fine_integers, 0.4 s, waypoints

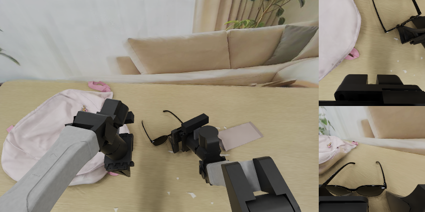R 553 -68 13, 82 52 -24, 51 -85 -9, 74. L 355 92 114, 19 -15 -97, -1 -99 15, 0. Camera 91 -38 700, 67 5 -74, 0 -100 -6
55280,-6830,1261,-21387,-5157,-16366,7400,35452,9184,11381,29771,23,2929,0

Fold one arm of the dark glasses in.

55688,-6680,1459,-21313,-5274,-16406,7400,35443,9192,11370,29774,20,2918,0
